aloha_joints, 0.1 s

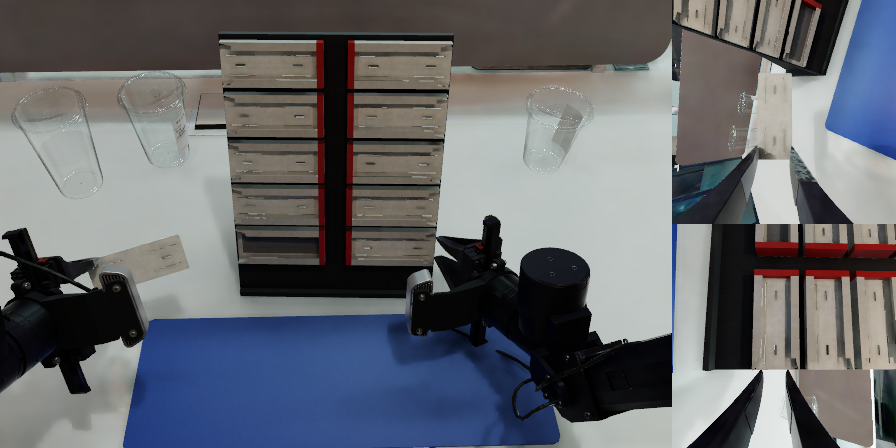R joints 16 117 52 50 -12 -85, 494 -122 77, 83 47 -29, 33 0 94, 23. L joints 0 82 38 16 16 78, 413 264 139, 85 -26 -46, -52 -22 -83, 38. Camera 8 10 708, 64 0 -77, -1 -100 -1
[0.005, 1.432, 0.671, 0.277, 0.278, 1.358, 0.43, 0.276, 2.050, 0.900, 0.870, -0.215, -1.490, 0.26]

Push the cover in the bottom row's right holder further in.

[0.039, 1.614, 0.750, 0.428, 0.431, 1.547, 0.31, 0.276, 2.050, 0.900, 0.869, -0.215, -1.490, 0.26]
